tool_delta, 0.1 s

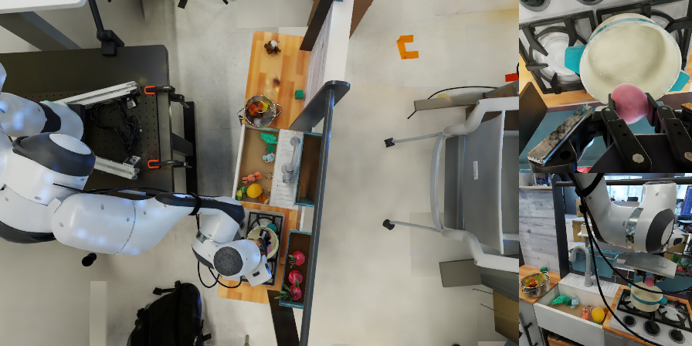R 23 960 -234, 28 95 -15, 30 6 95, 32. Camera 1092, 0 100 4, 100 0 0

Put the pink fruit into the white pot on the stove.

R506501519500500500468
